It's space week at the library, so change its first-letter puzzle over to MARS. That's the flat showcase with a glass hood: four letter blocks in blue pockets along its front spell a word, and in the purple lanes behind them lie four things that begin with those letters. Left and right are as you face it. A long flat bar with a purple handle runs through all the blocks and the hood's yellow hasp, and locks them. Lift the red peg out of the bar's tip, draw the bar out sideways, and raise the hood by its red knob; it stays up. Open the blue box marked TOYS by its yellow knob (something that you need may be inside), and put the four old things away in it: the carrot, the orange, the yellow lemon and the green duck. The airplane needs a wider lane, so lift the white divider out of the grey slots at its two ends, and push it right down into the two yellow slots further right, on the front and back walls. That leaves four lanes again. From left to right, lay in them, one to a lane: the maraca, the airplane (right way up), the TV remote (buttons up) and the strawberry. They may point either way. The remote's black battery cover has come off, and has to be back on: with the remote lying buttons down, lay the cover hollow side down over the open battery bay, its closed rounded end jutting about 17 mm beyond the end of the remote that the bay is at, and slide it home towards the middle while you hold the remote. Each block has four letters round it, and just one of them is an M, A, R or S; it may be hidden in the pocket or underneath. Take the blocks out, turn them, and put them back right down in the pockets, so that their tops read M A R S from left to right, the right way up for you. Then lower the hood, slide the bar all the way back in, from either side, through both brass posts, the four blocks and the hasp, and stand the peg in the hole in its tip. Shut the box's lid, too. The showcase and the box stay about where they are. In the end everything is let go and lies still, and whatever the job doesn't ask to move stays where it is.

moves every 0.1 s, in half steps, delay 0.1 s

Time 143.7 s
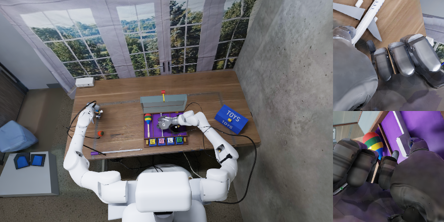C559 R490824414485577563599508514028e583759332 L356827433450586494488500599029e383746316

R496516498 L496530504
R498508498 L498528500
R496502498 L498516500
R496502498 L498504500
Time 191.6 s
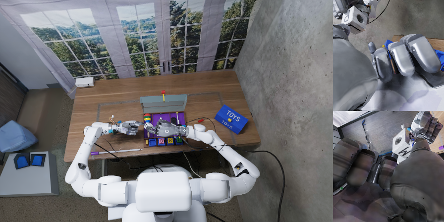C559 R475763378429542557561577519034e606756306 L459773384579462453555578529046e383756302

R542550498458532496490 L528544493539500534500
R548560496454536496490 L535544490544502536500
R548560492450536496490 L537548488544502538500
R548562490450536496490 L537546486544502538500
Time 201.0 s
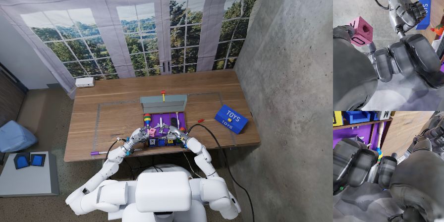C559 R489798380412544486498466406046e581780268 L474777374591461484532538587033e388766272

R554470510476522553500 L549554532473452515490
R552472510478522551500 L539542524477462511490
R548472508478520551500 L531530513484474507490
R538478506482516541500 L516514507492486504490
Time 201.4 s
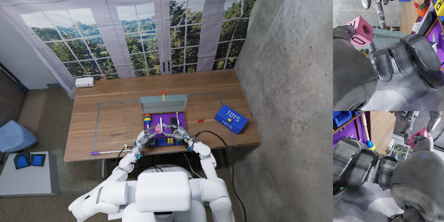C559 R498790382400505495502451413047e573780258 L482787381594472519499554584033e392768265

R530484505487514529500 L508504498
R516492503491508516500
R506500500 L500504498
R502500500 L500504498
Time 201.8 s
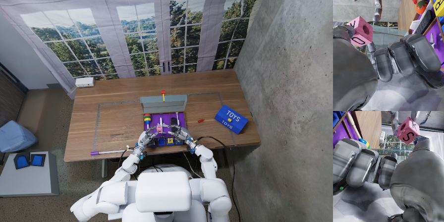C559 R503788383401487502505444417047e567781254 L483787382593473523496555583033e393770264

L500504498
hold
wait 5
R482498501
R464494502
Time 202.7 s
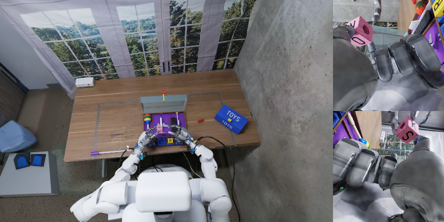C559 R503788383401487503505444417047e566781254 L483788382593473523496556583033e393769264

R448492500498500500500
R444490499
R450490498
R458490498
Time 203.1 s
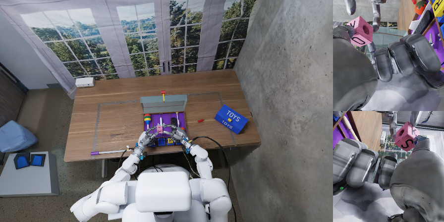C559 R493787383401488504504443418047e564781254 L483788382593473523496556583033e393769264

R476494499500500500460
R490496500500500500460
R498500500500500498468
R498500500500500500468
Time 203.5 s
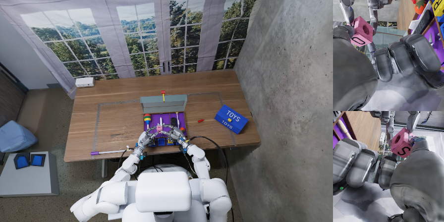C559 R491786383401488504504443418035e562782254 L483788382593473523495556583033e393769264

R498500500500500500468
L500500500500502500518
L500500500500502500518
L500500500500500500514
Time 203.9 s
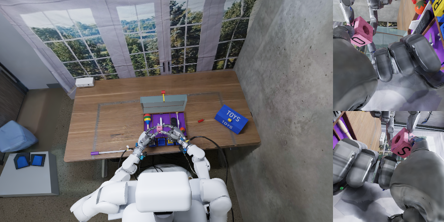C559 R490786383401488504504443418035e562782254 L483788382593473523496556583039e393769264

hold
hold
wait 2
L482504495
L462510490
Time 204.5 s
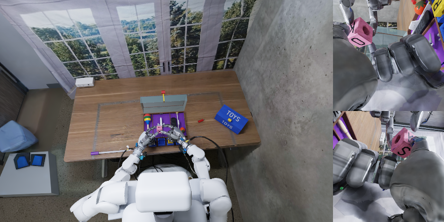C559 R490786383401488504504443418035e562782254 L483788381593473523496556583046e393769263

L450520490
L448522490
L468516495
L486510497
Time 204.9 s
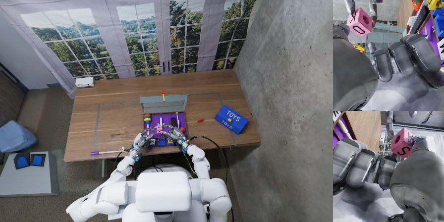C559 R490786383401488504504443418034e562782254 L475790379593472523496556583046e390766262

L496504500
L496504500
L498504500
L498504500
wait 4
R512504501504496490490 L512508501503504512500
R526510501509492480490 L524514501505508522500
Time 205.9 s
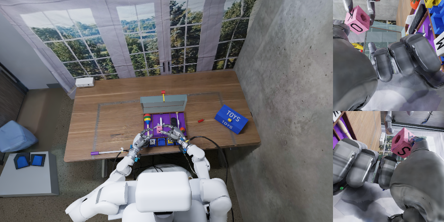C559 R490786383401489503504443418034e564781255 L475791379594474523495555583046e389765262

R550516504516488465490 L540520506508512536500
R562518503518486455490 L554522504514514549500
R572518505520486449490 L560522507516516553500
R574518503522484447490 L564522505514518553500
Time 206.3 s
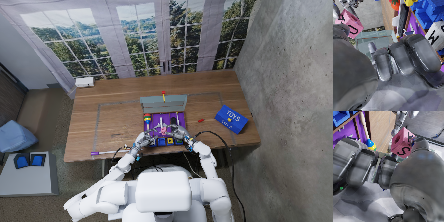C559 R499791383401514495498451413034e575780259 L483797379599503514487547587046e387764267

R574520503522482447490 L566520505516518553500
R572518503522482447490 L566518505516518553500
R572518503523482445490 L568520505516516553500
R572518501523482445490 L570518505516518553500
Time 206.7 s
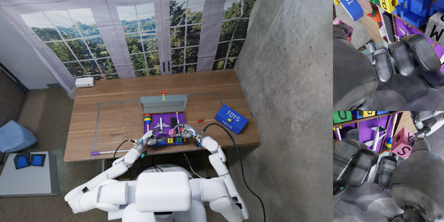C559 R514796383414550488493466406034e591773265 L494805380591542504481531593046e386764277

R570520501522482447490 L574516501514518553500
R570522499520480447490 L576516501514518553500
R570524497520480447490 L580516498514520551500
R570522497520482447490 L580520498514520553500
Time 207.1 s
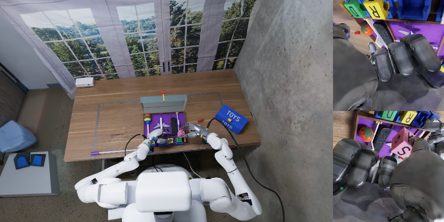C559 R528801384441580489496483401034e604764269 L506812382566575502482513598046e394770292

R564522495518482451490 L572524495512518547500
R558522495518482453490 L564526491510516541500
R548518496514486463490 L538546492505510526500
R532512493509490472490 L522554493502508510500
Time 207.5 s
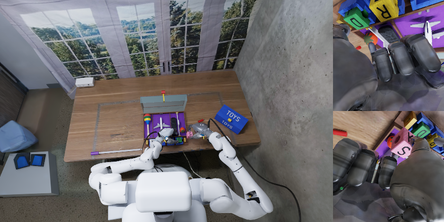C559 R541805384473596496504497400034e612754270 L518817382540591503490501599046e406774310

R516506497507494484490 L502556496
R502500496 L500544496
L502526494498500500460
L504510496498500500460
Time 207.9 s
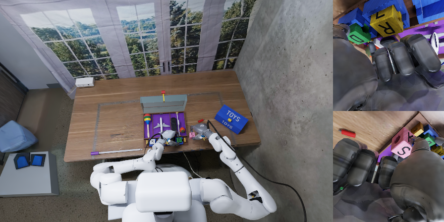C559 R545807383482598499507500400034e614751270 L519826382538593503492500600040e408775311

L502502500500500500469
L500502500500500500469
L500502500500500500469
hold
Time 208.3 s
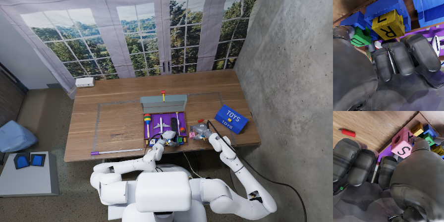C559 R545807383482598499507500400034e614751270 L519827381538593503492500600033e409775311

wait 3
L500476500
L500450500
L500426500498502494490
L496418498497506486490
R478506497502500504490 L478420493489510467490
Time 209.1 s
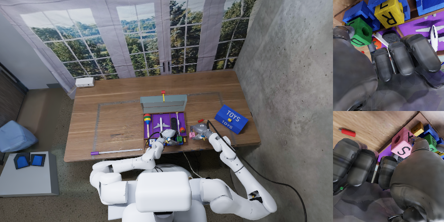C559 R545807383482598499507500400034e614751269 L519818381540592500493503600033e405772311

R456510496506500510490 L464420490484514453490
R426520489511500517490 L448426494480514447490
R409526486513500519490 L448424498480514445490
R415532478509500518490 L442434499480512449490
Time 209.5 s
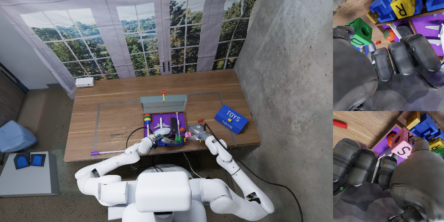C559 R535808383476597507507509401034e611754268 L514803376567572481509518598033e390764301

R433528485507500514490 L444440497480512449490
R464538492502500508490 L446444494480514449490
R486548495 L448448490478516447490
R500532500 L451448488476516447490
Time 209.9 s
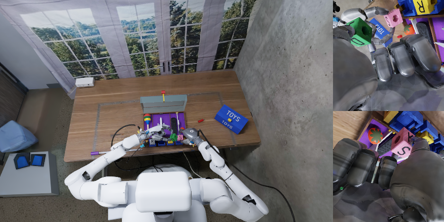C559 R524814381468594511507514401034e607759266 L504789373585536462530526592033e383759294

R500512500 L455448488476516449490
L457448486478516447490
L459448484478516447490
L461452482476516449490
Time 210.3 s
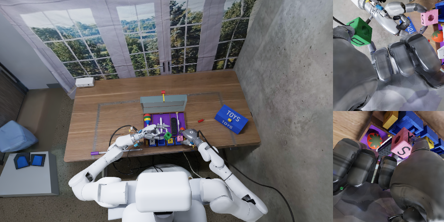C559 R524817381468594510507513401034e607760266 L495776370586494449551525582033e387764293

L465450480476516451490
L475462483482512461490
L483472485487510471490
L492486492495506486490
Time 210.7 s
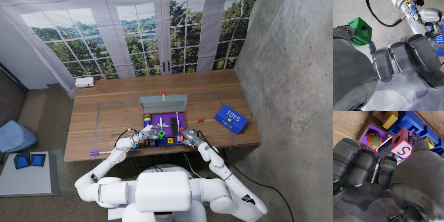C559 R524817381468594510507513401034e607760266 L487766366573460444566517573033e392769293

L500498496
hold
hold
hold
